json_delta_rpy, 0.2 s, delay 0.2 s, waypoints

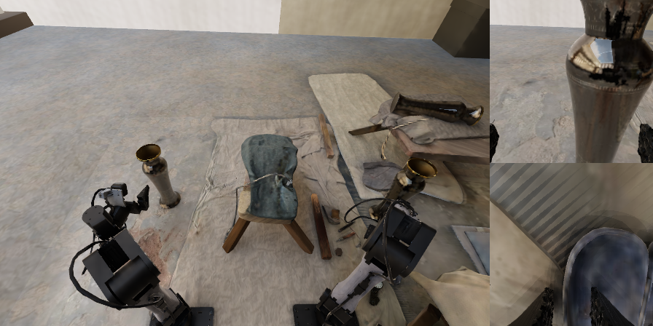R 210 -485 16, -11 -14 -98, -63 -76 18, 27. L 379 425 218, 99 -14 -2, -14 -99 2, 93. Camera -115 28 870, 68 -1 -73, -2 -100 0

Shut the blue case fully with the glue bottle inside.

{"right": {"position": {"x": -0.3, "y": 0.7, "z": -1.1}, "rotation": {"roll": 0.7, "pitch": 0.4, "yaw": 0.5}, "grip": 0.00}, "left": {"position": {"x": 0.1, "y": 0.2, "z": -0.1}, "rotation": {"roll": -0.1, "pitch": -0.1, "yaw": -0.2}, "grip": 1.00}}
